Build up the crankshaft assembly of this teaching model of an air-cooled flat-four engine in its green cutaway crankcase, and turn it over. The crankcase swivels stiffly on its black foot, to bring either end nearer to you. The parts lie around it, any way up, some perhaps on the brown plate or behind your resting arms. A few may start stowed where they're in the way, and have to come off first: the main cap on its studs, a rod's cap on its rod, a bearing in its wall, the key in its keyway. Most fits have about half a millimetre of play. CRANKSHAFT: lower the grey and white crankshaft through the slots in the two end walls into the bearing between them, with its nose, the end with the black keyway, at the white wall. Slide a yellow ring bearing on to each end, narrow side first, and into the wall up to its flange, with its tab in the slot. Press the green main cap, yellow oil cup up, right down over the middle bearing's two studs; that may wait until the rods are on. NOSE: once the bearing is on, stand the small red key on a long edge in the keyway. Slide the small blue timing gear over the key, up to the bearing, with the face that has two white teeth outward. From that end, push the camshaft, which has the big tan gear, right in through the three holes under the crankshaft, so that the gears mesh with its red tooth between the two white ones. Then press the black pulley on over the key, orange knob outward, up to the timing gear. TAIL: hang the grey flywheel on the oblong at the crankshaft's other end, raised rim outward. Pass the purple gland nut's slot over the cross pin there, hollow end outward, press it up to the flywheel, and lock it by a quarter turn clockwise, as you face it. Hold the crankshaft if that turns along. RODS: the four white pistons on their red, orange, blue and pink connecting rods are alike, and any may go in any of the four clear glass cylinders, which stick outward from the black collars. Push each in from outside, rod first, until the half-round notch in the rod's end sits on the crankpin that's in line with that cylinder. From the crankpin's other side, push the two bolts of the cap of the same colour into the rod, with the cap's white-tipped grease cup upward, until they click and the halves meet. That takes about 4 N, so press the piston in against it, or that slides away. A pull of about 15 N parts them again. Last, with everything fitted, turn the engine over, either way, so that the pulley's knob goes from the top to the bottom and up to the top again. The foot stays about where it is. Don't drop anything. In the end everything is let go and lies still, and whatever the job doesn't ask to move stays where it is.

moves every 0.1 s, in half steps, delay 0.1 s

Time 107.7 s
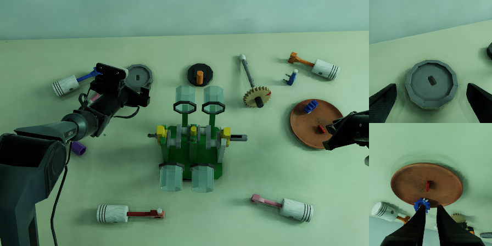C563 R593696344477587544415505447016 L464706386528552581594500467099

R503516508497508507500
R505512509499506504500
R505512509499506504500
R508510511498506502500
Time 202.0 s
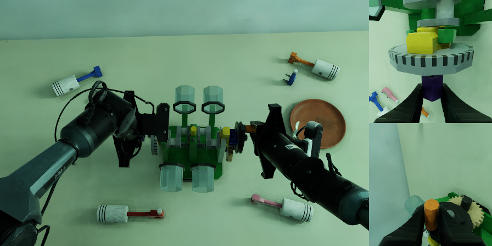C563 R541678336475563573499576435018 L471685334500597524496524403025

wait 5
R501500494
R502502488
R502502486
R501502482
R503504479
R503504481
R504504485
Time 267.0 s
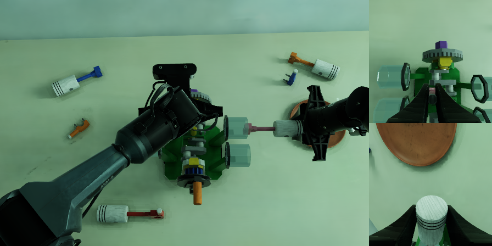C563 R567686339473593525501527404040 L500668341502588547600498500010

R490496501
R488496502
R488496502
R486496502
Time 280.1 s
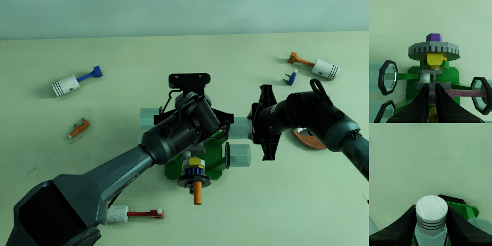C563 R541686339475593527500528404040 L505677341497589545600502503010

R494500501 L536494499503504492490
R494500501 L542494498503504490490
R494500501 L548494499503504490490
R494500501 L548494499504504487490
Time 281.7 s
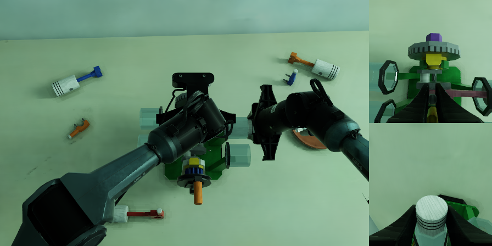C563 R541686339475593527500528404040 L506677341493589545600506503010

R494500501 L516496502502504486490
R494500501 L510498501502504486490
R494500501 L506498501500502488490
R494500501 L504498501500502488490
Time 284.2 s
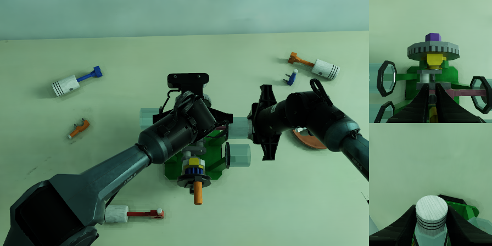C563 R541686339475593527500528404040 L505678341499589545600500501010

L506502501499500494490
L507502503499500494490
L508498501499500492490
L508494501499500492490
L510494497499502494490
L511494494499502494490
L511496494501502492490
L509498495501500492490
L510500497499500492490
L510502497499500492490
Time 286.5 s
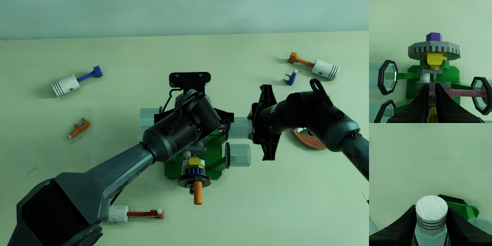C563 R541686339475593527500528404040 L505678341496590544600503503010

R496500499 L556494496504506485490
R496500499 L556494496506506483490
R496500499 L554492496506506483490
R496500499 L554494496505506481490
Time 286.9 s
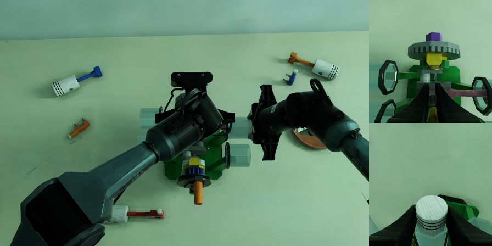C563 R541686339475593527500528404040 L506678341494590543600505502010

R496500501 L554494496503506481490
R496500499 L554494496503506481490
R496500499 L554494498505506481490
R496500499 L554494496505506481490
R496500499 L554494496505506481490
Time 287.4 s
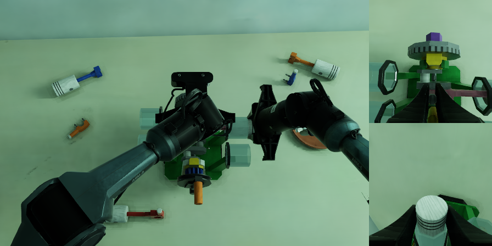C563 R541686339475593527500528404040 L506678341494590543600505503010

R494500499 L548494497503506481490
R496500499 L542494496503506481490
R496500501 L536494497503506481490
R496500499 L532494497503504481490
R496500499 L526494496503504481490
R496500501 L522494497502504484490
R494500499 L516494498500504484490
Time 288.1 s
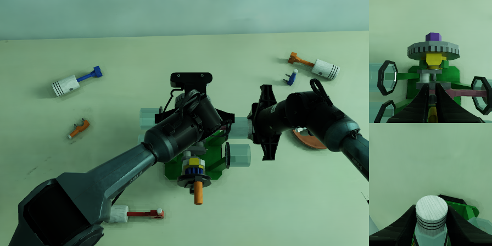C563 R541686339475593527500528404040 L506678341496590544600504502010

R496500499 L510494497500502486490
R496500499 L506494497500502486490
R494500499 L507498495500500488490
R496500499 L511500492501500490490
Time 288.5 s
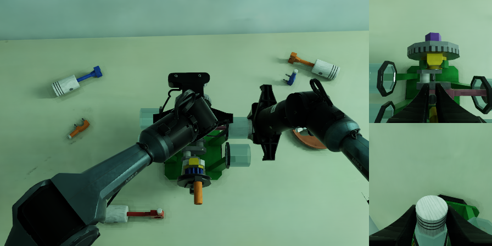C563 R541686339475593527500528404040 L505678341499590544600501501010

R496500501 L511502494499500492490
R496500501 L512506496499500492490
R496500499 L512504498499502492490
R496500499 L512502502499502492490
R496500499 L512498500499502492490
R496500499 L512494500499502492490
R496500501 L514494496499502492490
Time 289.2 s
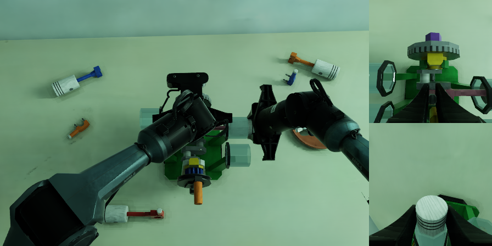C563 R541686339475593527500528404040 L505678341500590544600500501010

R496500499 L513492494501502492490
R496500499 L515496494501502492490
R496500499 L515498492501502492490
R496500501 L515500494499502492490
R496500499 L518504495499502492490
R496500499 L516502498499502492490
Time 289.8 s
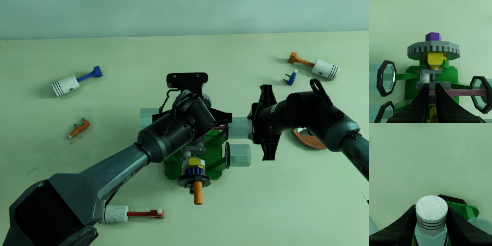C563 R541686339475593527500528404040 L505678341500590544600500501010

R496500499 L516500502501502492490
R496500499 L522498499501502492490
R496500499 L525494494501504490490
R496500501 L529494494501504490490
R496500501 L535494493501504490490
R496500499 L540494494501504490490
R496500499 L542494494501504490490
R496500499 L546494493503504490490
R496500499 L552494495502506488490
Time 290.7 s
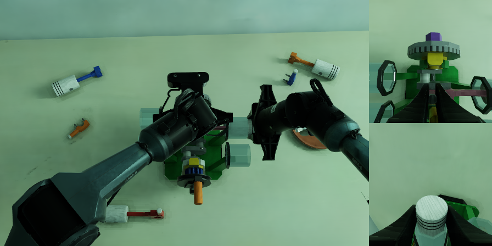C563 R541686339475593527500528404040 L505678341498590543600501502010

R496500499 L552494495502506488490
R496500499 L558492494502506486490
R496500501 L564492495504506485490
R496500499 L564492495504508483490
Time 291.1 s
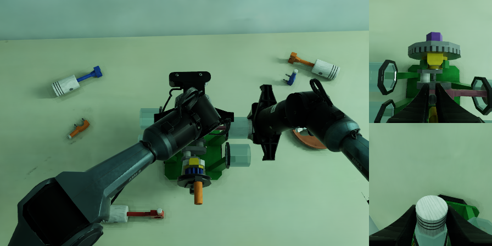C563 R541686339475593527500528404040 L505678341496590542600503503010

R494500499 L562492493505508481490
R494500499 L562492495505506479490
R496500499 L562494493505506479490
R496500499 L562492495505506479490
R494500499 L562492493505506479490
R496500501 L562492493505506479490
R496500499 L562492495505506479490
R494500499 L562494495505506479490
R496500499 L556492494505506479490
R496500499 L550492495505506479490
R494500499 L544494496505506479490
R494500499 L540494494503506479490
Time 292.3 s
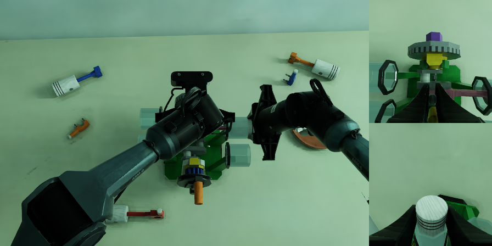C563 R541686339475593527500528404040 L506678341495591542600505502010

R494500501 L534494495503506481490
R496500499 L528494496503504481490
R496500499 L524494497502504484490
R494500499 L518494495502504484490
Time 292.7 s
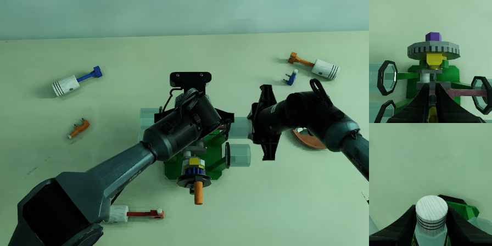C563 R541686339475593527500528404040 L506678341497590543600503501010

R494500499 L512494496500502486490
R496500499 L508494497500502488490
R496500499 L510494497499502490490
R496500499 L511496494501502490490
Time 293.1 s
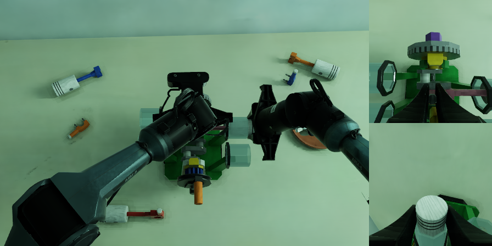C563 R541686339475593527500528404040 L505678341499590543600500501010

R496500499 L511500492501502492490
R496500499 L511502494501502492490
R496500499 L512504496499502492490
R496500499 L514502498499502492490
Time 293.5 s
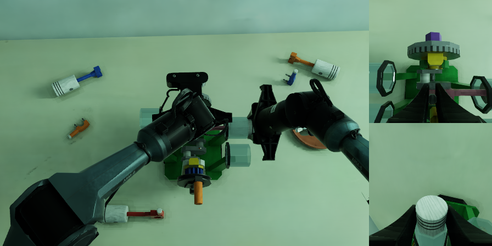C563 R541686339475593527500528404040 L505678341500590543600499501010

R496500499 L514500502499502492490
R496500499 L512496502499502492490
R496500499 L514492500499502492490
R496500499 L514492498499502492490
R496500499 L513492494501502492490
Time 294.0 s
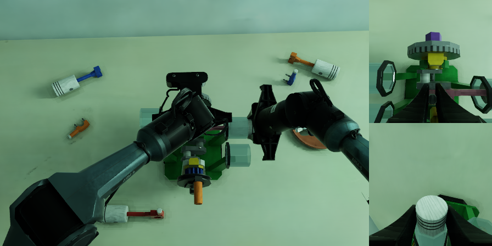C563 R541686339475593527500528404040 L505678341500590543600499501010

R496500499 L515494494501502492490
R496500499 L515498492501502492490
R496500499 L515500494501502492490
R496500499 L518504495501502492490
R496500499 L518502497499502492490
R496500499 L518500499499502492490
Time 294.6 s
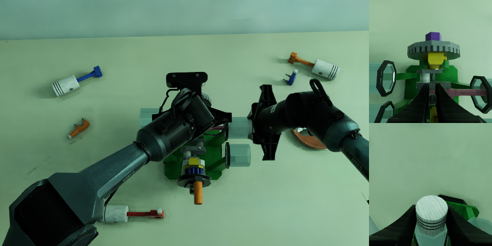C563 R541686339475593527500528404040 L505678341500590543600499501010

R496500499 L522498497501504492490
R496500499 L525494494501504492490
R496500499 L529492494501504490490
R496500499 L535492493501504490490
R494500499 L542492494501504490490
R496500499 L542492494501504490490
R496500499 L546492493503506490490
R496500499 L551492493502506488490
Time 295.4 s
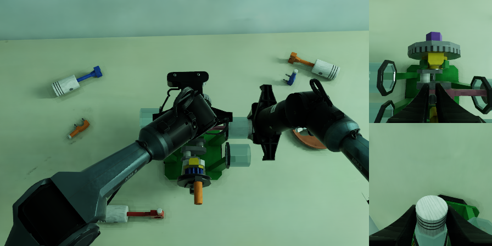C563 R541686339475593527500528404040 L505678341499591542600501502010

R496500499 L553492492502506488490
R496500499 L558492494504506485490
R494500499 L564492493504508483490
R494500499 L564492493504508483490
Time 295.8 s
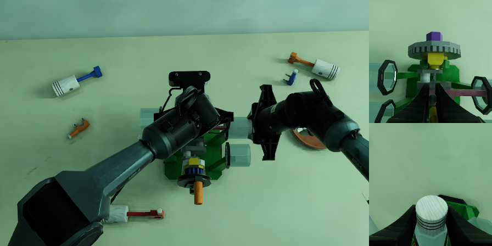C563 R541686339475593527500528404040 L505678341496591542600503502010

R496500499 L564492493506508483490
R496500499 L564492493505508481490
R494500499 L564492493505508479490
R496500499 L562492493505506479490
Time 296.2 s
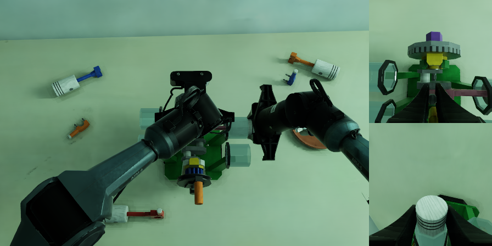C563 R541686339475593527500528404040 L506678341495591541600504502010

R496500499 L562492493505506479490
R496500499 L562492493505508479490
R496500499 L562492493505508479490
R496500499 L562492493505508479490
R494500499 L556492494505506479490
R496500499 L550492495505506479490
R496500499 L546492493503506481490
R496500499 L540492494503506481490
R496500499 L534494495503506481490
R494500499 L530494496503506481490
R496500499 L524494497502504484490
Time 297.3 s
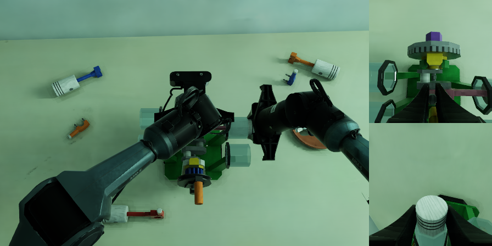C563 R541686339475593527500528404040 L505678341496591542600503502010

R496500499 L520494495502504486490
R496500499 L514494496500504486490
R496500499 L510494497500504488490
R496500499 L510494497500502488490
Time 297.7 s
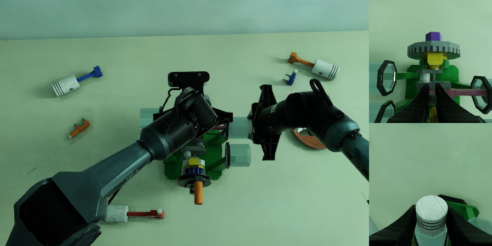C563 R541686339475593527500528404040 L505678341499591542600501501010

R496500499 L511496494501502490490
R496500499 L511498492501502492490
R496500499 L513502494501502492490
R496500499 L514504496499502492490
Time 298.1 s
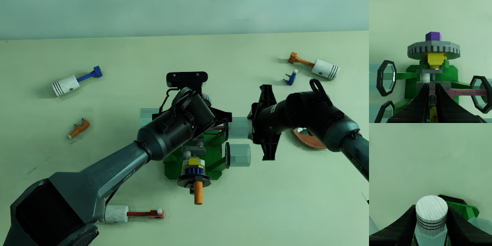C563 R541686339475593527500528404040 L505678341500591543600499501010

R496500499 L514502498499502492490
R496500499 L514502500499502492490
R496500499 L514498500499502492490
R496500499 L514494500499502492490
R496500499 L514492498501502492490
R496500499 L515492494501502492490
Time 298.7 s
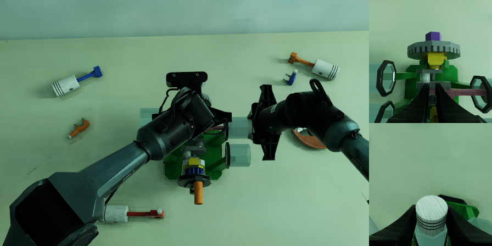C563 R541686339475593527500528404040 L505678341500591542600499501010

R496500499 L515494492501502492490
R496500499 L515498492501502492490
R496500499 L517500493499502492490
R496500499 L518502495499502492490
R496500499 L518502497499502492490
R496500499 L518500499501502492490
R496500499 L522496497501504492490
R496500499 L527494494501504490490
R496500499 L531492491501506490490
R496500499 L535492493501504490490
R496500499 L542492494501504490490
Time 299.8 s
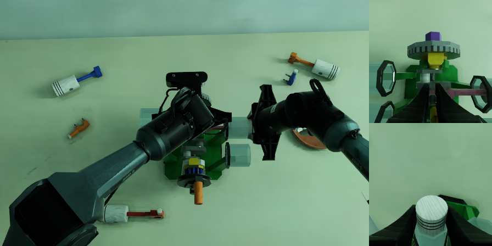C563 R541686339475593527500528404040 L505678341501591542600499501010

R496500499 L542492494501504490490
R496500499 L548492493502506488490
R496500499 L553492492502506488490
R494500499 L553492492502506488490
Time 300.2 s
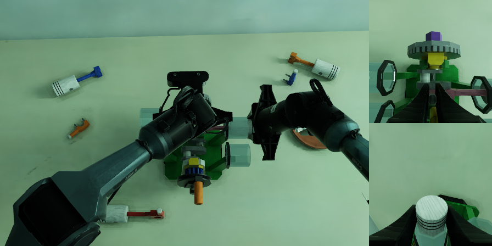C563 R541686339475593527500528404040 L505678341499591541600501502010

R494500499 L560492493504506485490
R494500499 L564492493504508483490
R494500499 L566492493504508483490
R494500499 L564492493505508481490
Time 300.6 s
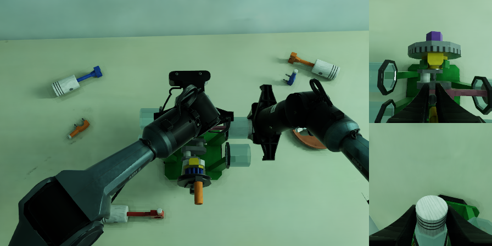C563 R541686339475593527500528404040 L505678341496591541600503502010

R494500499 L564492493505508481490
R494500499 L564492493505508479490
R494500499 L564492493505508479490
R494500499 L564492493505508479490
R494500499 L564492493505508479490
R494500499 L564492493505508479490
R494500499 L564492493505508479490
R494500499 L555486490506508475490
R494500499 L545482489506510469490
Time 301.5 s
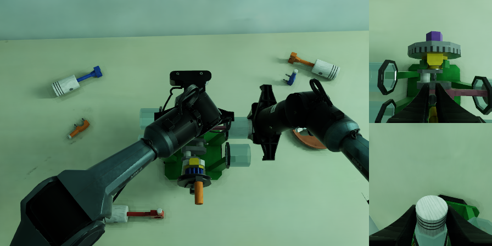C563 R541686339475593527500528404040 L505678341496591541600504502010

R494500499 L537486493506510473490
R494500499 L529488494503506479490
R494500499 L533488493501504482490
R494500499 L537486493502504484490
